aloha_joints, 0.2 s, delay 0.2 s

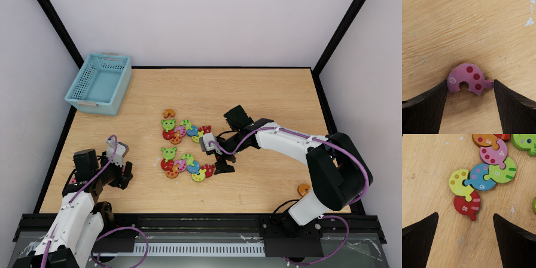R joints 34 93 52 -30 -47 -63, 208 -47 80, -20 74 -65, 96 27 0, 75. L joints 11 43 8 -15 25 27, 193 285 24, 65 -30 -70, -43 -90 -1, 62. Camera -119 -3 849, 50 0 -86, 0 -100 0
[0.192, 0.755, 0.132, -0.269, 0.439, 0.477, 0.69, 0.585, 1.623, 0.910, -0.515, -0.814, -1.108, 0.84]

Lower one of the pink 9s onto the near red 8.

[0.173, 0.556, 0.242, -0.431, 0.420, 0.456, 0.54, 0.541, 1.442, 0.822, -0.543, -0.642, -0.745, 0.84]
